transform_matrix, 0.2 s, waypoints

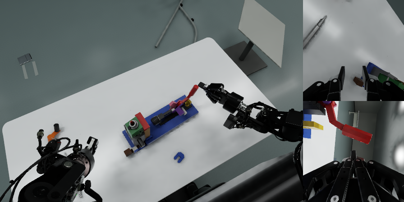R 421 -207 140, 91 41 -9, 5 9 99, 0. L 366 281 146, 41 -15 -90, 56 -73 38, 37. Camera 136 167 847, 40 -20 -89, -45 -89 0
right matrix: -0.420 0.053 0.906 0.421 0.905 0.093 0.414 -0.207 -0.062 0.994 -0.087 0.140; gripper: 0.000
left matrix: 0.719 0.564 0.406 0.366 0.662 -0.733 -0.155 0.281 0.210 0.380 -0.901 0.146; gripper: 0.037

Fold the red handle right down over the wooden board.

right matrix: -0.420 0.054 0.906 0.421 0.905 0.093 0.414 -0.207 -0.062 0.994 -0.088 0.140
left matrix: 0.809 0.462 0.364 0.363 0.541 -0.827 -0.154 0.306 0.230 0.322 -0.919 0.135; gripper: 0.036
